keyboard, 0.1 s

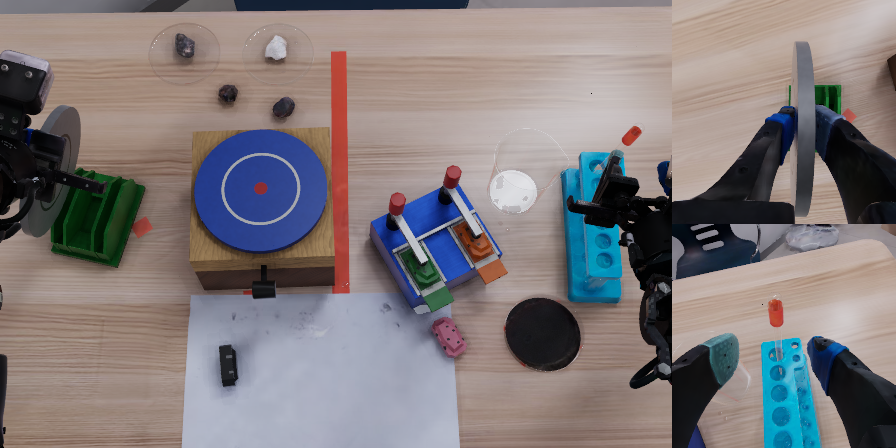R 304 737 354, 8 41 91, 98 13 -14, 45. L -285 718 366, 2 78 62, 96 15 -23, 9. Camera 901, 0 93 36, 100 0 0

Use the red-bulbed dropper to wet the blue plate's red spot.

L> r1 x9
